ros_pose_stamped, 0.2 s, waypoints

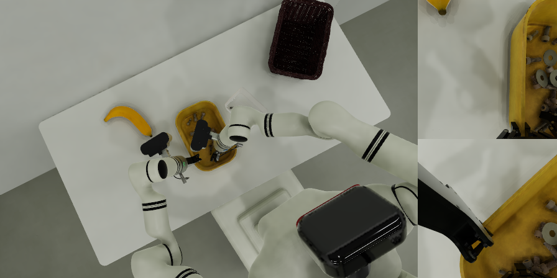R 309 85 16, -3 27 -96, 68 -70 -22, 0. L 318 158 49, -7 -29 -95, -8 -95 29, 9. Camera 273 122 1007, 9 -5 -99, -53 -85 0
right_pose: {position: {x: 0.3094, y: 0.0853, z: 0.0156}, orientation: {x: -0.922, y: -0.362, z: -0.038, w: 0.133}}
right_gripper: {position: 0.0000}
left_pose: {position: {x: 0.3177, y: 0.1585, z: 0.0492}, orientation: {x: 0.988, y: -0.045, z: -0.031, w: 0.147}}
left_gripper: {position: 0.0089}

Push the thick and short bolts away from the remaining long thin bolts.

right_pose: {position: {x: 0.3140, y: 0.0789, z: 0.0165}, orientation: {x: -0.922, y: -0.362, z: -0.039, w: 0.130}}
left_pose: {position: {x: 0.3178, y: 0.1586, z: 0.0491}, orientation: {x: 0.988, y: -0.045, z: -0.032, w: 0.147}}
left_gripper: {position: 0.0049}
